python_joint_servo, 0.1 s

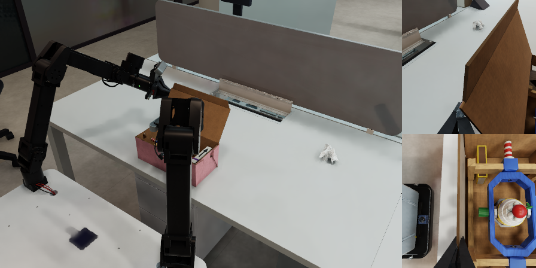R joints 31 102 71 -37 -29 -53, 296 -23 93, 1 59 -81, 100 0 2, 3. L joints -5 116 81 2 55 28, 500 120 173, 41 -86 -31, -90 -43 0, 0. Camera -411 -663 833, 67 48 -57, 58 -81 0
right.servo_j([0.540, 1.785, 1.242, -0.640, -0.512, -0.931])
right.gripper.move(0.003)
left.servo_j([-0.086, 2.026, 1.414, 0.038, 0.954, 0.496])
left.gripper.move(0.000)

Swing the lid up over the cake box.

right.servo_j([0.539, 1.796, 1.240, -0.649, -0.508, -0.924])
right.gripper.move(0.000)
left.servo_j([-0.099, 1.937, 1.345, 0.032, 0.972, 0.489])
